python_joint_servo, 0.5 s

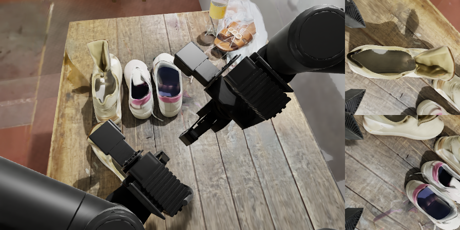R joints 63 -143 -78 -112 -163 49 -59, 393 -28 202, 24 18 -95, 61 -79 0, 108. L joints 64 143 64 -160 171 -69 86, 295 143 146, 27 22 -94, 62 -78 0, 102. Camera 159 77 714, 46 -7 -89, -15 -99 0
right.servo_j([1.096, -2.488, -1.361, -1.951, -2.850, 0.847, -1.035])
right.gripper.move(0.108)
left.servo_j([1.120, 2.492, 1.123, -2.789, 2.976, -1.199, 1.506])
left.gripper.move(0.102)

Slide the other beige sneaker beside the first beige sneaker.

right.servo_j([1.073, -2.493, -1.338, -1.952, -2.848, 0.843, -1.013])
left.servo_j([1.157, 2.577, 1.123, -2.790, 2.965, -1.288, 1.496])
left.gripper.move(0.101)
